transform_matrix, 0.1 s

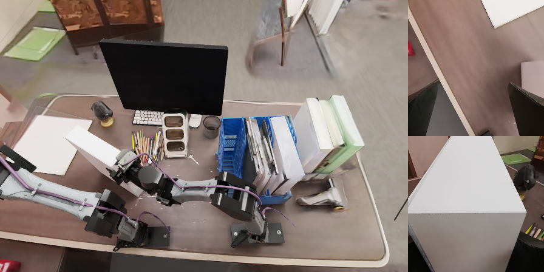R 222 308 260, 54 83 12, 84 -54 0, 63. L 123 560 357, 42 59 -69, 82 -57 1, 87. Camera -127 -7 976, 54 -2 -84, -3 -100 0
right matrix: -0.062 0.840 0.539 0.222 -0.099 -0.542 0.834 0.308 0.993 -0.002 0.117 0.260; gripper: 0.063
left matrix: 0.388 0.822 0.417 0.123 0.567 -0.570 0.595 0.560 0.727 0.006 -0.687 0.357; gripper: 0.087

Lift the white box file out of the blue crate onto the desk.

right matrix: -0.060 0.845 0.531 0.215 -0.080 -0.535 0.841 0.301 0.995 0.008 0.099 0.239; gripper: 0.021
